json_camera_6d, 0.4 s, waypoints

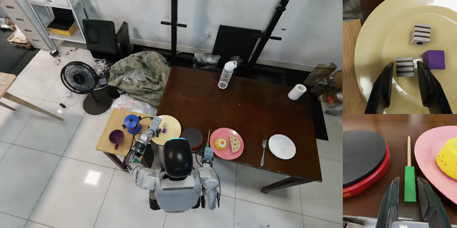R 233 222 1193, 17 -67 72, 98 17 -8, 25. L -90 101 1245, 35 -18 92, 88 41 -26, 32. Camera 1163, 0 -49 -87
{"right": {"position": [0.233, 0.222, 1.193], "rotation": [0.067, -0.723, -0.688, 0.983, 0.166, -0.079], "gripper": 0.025}, "left": {"position": [-0.090, 0.101, 1.245], "rotation": [0.331, -0.895, -0.298, 0.876, 0.409, -0.256], "gripper": 0.032}}

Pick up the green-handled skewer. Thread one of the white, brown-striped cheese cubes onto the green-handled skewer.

{"right": {"position": [0.234, 0.224, 1.194], "rotation": [0.066, -0.726, -0.684, 0.983, 0.166, -0.081], "gripper": 0.000}, "left": {"position": [-0.089, 0.103, 1.256], "rotation": [0.343, -0.893, -0.293, 0.875, 0.417, -0.247], "gripper": 0.032}}
